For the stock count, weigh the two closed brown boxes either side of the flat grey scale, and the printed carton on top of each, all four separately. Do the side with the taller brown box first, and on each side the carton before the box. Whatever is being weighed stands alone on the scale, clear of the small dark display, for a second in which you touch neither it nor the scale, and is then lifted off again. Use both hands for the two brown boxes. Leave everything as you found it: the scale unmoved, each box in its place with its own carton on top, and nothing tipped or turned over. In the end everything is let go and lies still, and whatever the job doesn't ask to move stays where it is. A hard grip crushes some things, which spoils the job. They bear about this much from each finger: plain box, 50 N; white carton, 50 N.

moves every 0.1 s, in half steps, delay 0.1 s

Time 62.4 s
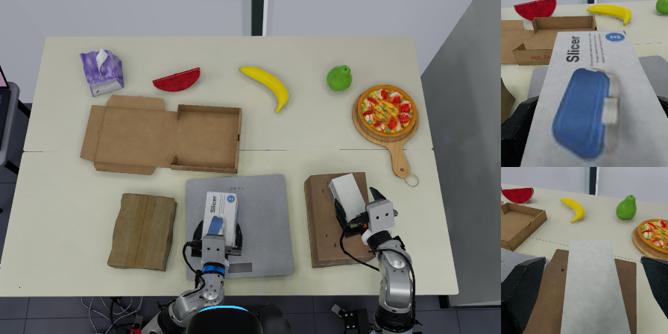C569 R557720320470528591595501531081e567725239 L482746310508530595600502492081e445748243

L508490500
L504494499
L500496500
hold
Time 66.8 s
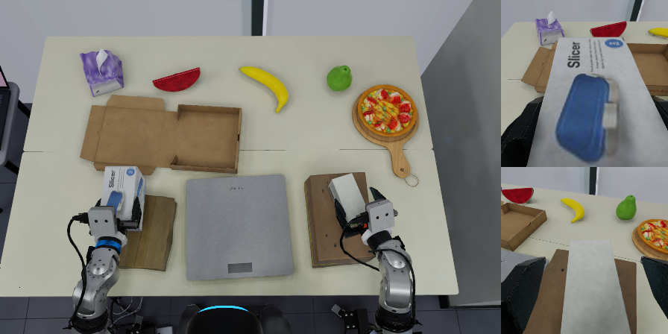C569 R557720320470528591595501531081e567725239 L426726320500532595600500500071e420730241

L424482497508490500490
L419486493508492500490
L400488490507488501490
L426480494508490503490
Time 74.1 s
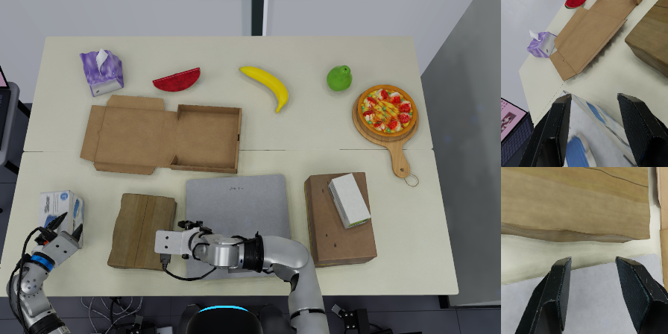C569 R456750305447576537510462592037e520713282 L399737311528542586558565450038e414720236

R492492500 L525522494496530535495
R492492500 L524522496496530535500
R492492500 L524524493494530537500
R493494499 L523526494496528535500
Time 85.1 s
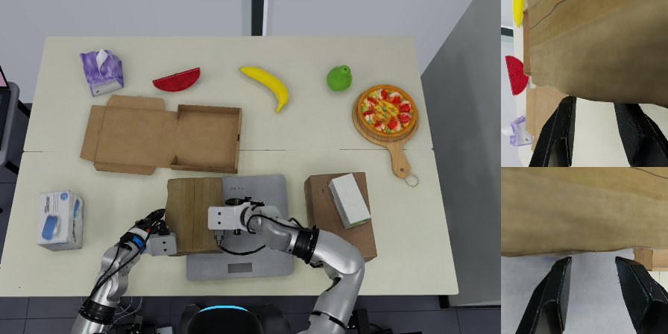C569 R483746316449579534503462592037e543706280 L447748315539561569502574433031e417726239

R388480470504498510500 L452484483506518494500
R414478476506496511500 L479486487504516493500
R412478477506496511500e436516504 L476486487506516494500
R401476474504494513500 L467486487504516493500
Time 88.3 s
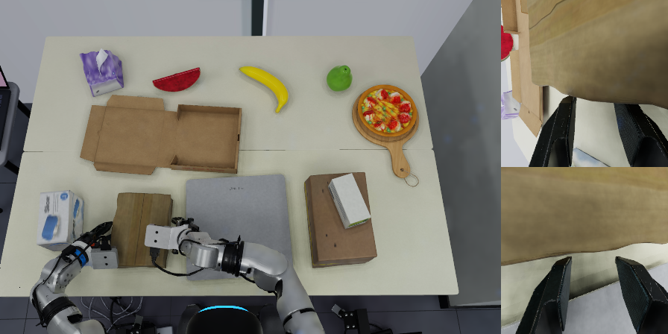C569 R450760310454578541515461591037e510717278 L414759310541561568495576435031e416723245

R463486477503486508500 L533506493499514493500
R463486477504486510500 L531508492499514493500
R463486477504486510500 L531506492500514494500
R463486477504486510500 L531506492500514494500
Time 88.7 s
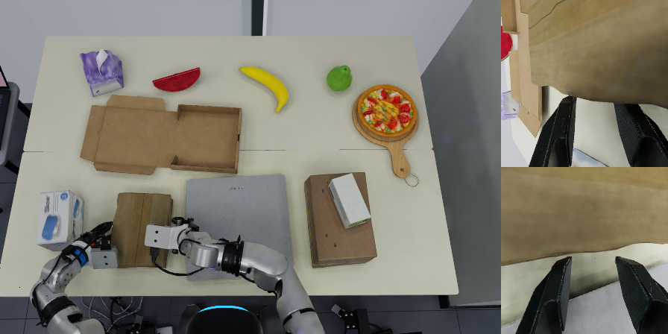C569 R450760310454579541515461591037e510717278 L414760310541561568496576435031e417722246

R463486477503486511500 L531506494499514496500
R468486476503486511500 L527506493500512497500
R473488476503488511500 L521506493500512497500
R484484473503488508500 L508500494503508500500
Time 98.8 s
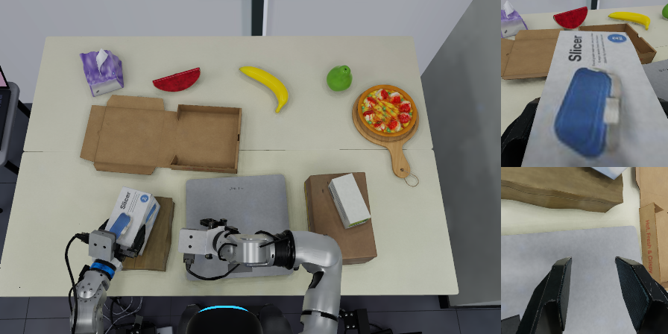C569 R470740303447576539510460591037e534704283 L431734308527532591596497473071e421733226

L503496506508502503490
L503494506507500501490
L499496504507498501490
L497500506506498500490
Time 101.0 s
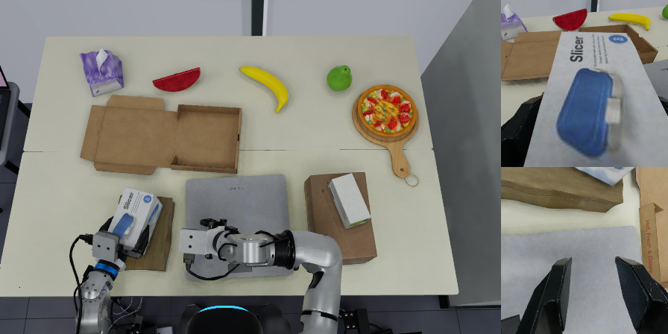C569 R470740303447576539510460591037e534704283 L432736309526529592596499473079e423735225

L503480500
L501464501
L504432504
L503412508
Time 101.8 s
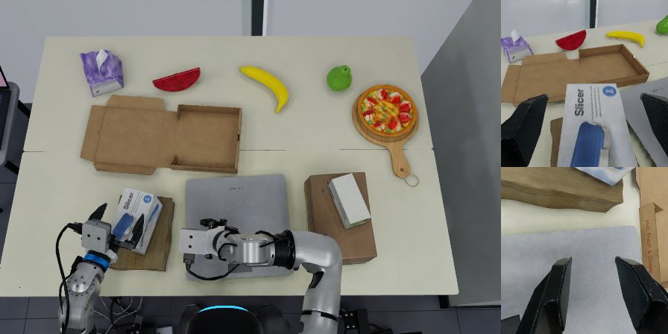C569 R470740303447576539510460591037e534704283 L433718311527528592596501471081e417728235

hold
hold
hold
hold
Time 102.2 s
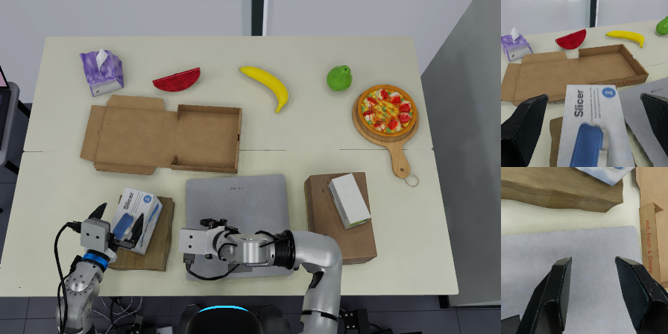C569 R470740303447576539510460591037e534704283 L433717311527529592596499472081e417727236

hold
hold
hold
hold
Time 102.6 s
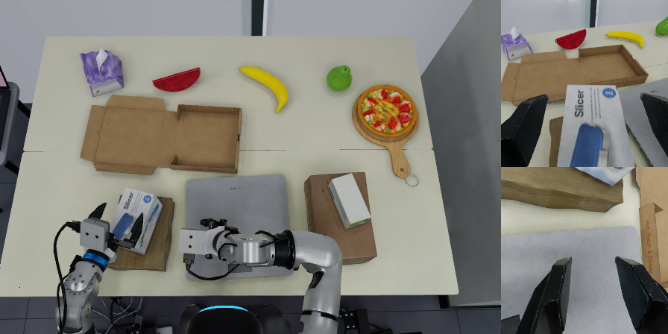C569 R470740303447576539510460591037e534704283 L433717311527529592596498472081e417727236

hold
hold
hold
hold
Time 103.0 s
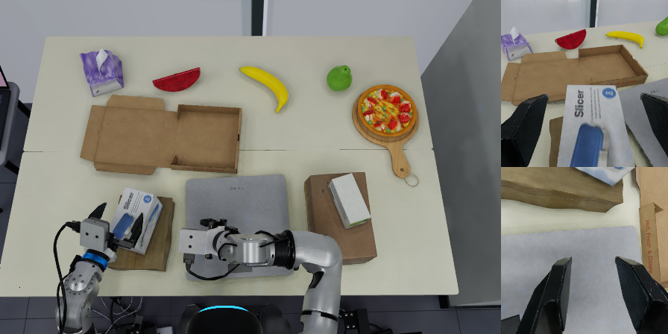C569 R470740303447576539510460591037e534704283 L433717311527529592596498472081e417727236

hold
hold
hold
hold
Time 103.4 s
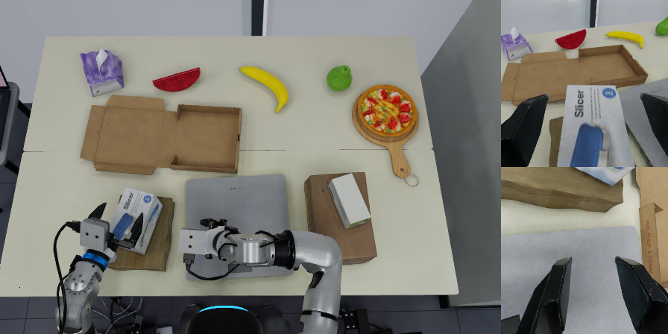C569 R470740303447576539510460591037e534704283 L433717311527529592596498472081e417727236

hold
hold
hold
hold
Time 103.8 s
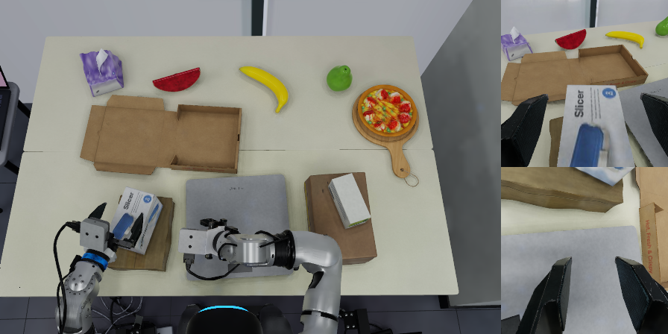C569 R470740303447576539510460591037e534704283 L433717311527529592596498472081e417727236

done
